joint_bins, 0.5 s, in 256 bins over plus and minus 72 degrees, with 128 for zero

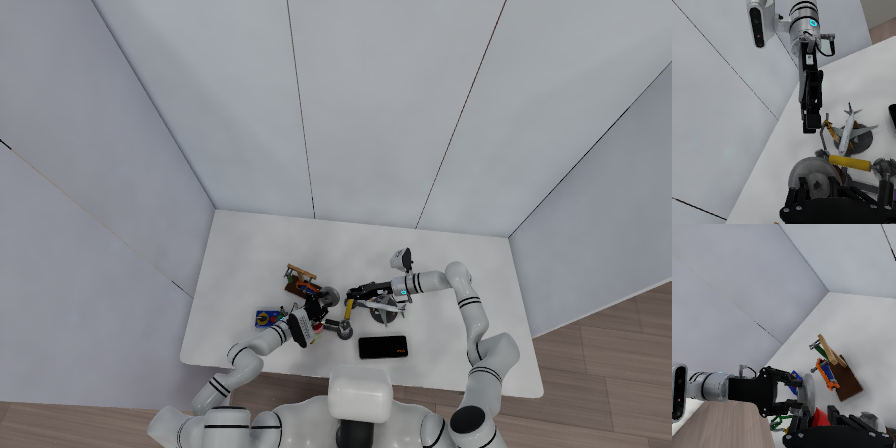R joints 43 98 -98 -48 -74 -79 136, 374 -15 205, -1 88 -47, 64 -36 -68, 27. L joints 2 -97 122 111 135 28 -125, 360 69 180, 61 -61 -51, -77 -31 -55, 30. Camera 27 21 1349, 46 1 -89, 1 -100 -1

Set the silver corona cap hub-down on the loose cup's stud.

131 130 128 134 128 128 125 105 128 128 128 128 128 128 128 0
